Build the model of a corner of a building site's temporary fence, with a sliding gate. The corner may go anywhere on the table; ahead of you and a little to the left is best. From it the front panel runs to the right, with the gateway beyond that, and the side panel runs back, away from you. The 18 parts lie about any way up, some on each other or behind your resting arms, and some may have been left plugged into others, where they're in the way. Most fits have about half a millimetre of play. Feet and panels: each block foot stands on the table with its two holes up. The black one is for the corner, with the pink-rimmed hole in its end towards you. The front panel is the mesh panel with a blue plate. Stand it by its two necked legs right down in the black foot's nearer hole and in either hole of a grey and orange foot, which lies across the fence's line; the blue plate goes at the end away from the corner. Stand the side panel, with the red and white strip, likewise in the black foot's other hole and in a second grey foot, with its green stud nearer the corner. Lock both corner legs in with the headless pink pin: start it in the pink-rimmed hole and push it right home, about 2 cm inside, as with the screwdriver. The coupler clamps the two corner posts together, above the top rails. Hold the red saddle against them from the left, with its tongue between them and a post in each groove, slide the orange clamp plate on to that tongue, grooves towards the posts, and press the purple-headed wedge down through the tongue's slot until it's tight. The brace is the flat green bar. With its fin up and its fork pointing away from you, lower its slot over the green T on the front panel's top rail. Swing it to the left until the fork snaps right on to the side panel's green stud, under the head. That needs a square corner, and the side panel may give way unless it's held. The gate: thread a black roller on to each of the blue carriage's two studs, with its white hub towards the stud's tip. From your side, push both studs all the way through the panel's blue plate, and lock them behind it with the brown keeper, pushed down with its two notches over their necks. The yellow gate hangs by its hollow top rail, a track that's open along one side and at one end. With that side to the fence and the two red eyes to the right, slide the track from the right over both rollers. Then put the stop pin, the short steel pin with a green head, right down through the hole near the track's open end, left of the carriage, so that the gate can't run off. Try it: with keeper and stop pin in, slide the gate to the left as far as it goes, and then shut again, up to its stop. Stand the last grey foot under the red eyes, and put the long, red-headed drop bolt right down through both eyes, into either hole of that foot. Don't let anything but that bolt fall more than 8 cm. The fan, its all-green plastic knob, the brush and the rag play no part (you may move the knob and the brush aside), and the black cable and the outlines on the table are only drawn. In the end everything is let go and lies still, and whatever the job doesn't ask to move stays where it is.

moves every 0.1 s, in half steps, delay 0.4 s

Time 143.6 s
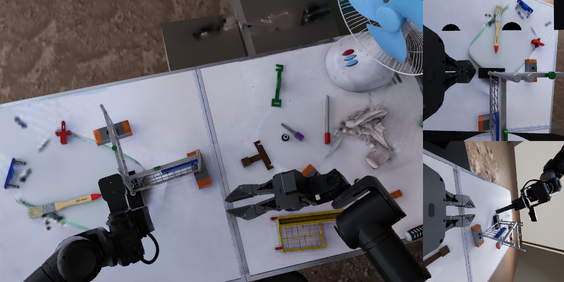C570 R508765306415552490490503599022e603713235 L452776300491596525595501532000e400692218

R568472485490524506500 L442488462518512501500
R568472485490524506500e524460442 L438488461518514503500
R546484491493516502500e524468465 L461496469510508503500
R549486488494514500500 L491502481
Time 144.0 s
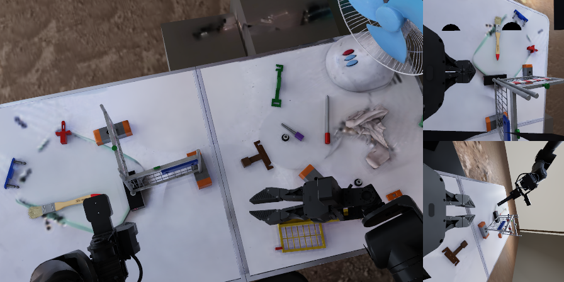C570 R522759304412547502507509599023e608707221 L444772293492593535597498525000e393685207

R558474491493520504500 L506502491
R570474487491526504500 L503502495
R558486493490522497500e521454460 L502502494
R544496499489520493500e529456477 L502502494
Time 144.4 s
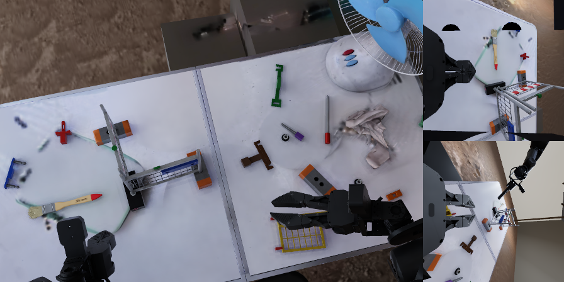C570 R532754302411544512520515597023e611701211 L434770289494589545598498518000e388675196

R538500498490516489500 L502502494
R536498497492516492500 L502502494
R534502503490518489500 L501502496
R533508507488520484500e521470491
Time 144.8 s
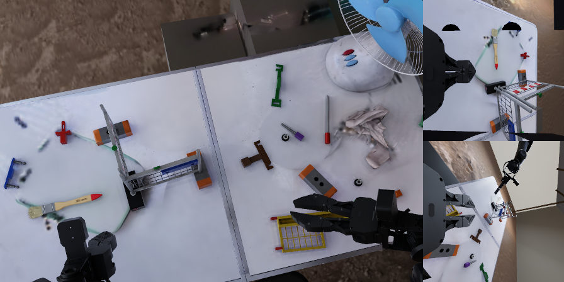C570 R543750301413544524535520591023e613695202 L434770288494589546598497518000e388675196

R531508508487520480500e527472501
R531514506485518477500
R528516512485518477500
R527518515486520476500
